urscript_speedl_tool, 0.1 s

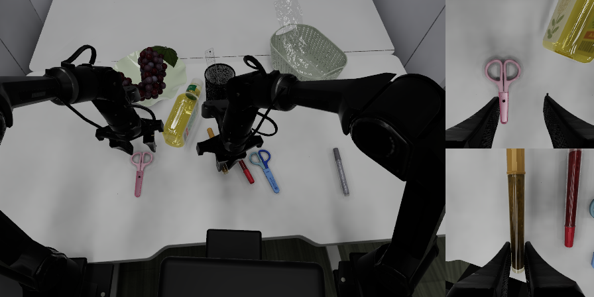R 8 615 349, -20 97 -12, 93 23 29, 14. L -185 614 392, 15 99 1, 99 -15 7, 49. Camera 697, 1 84 54, 100 -1 0

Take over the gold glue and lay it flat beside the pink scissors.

speedl(in_tool([0.029, -0.050, -0.028, 0.40, 0.00, 0.05]), a=5) # right
rq_move(255) # right
speedl(in_tool([0.059, 0.044, -0.042, -0.31, 0.03, -0.08]), a=5) # left
rq_move(128) # left
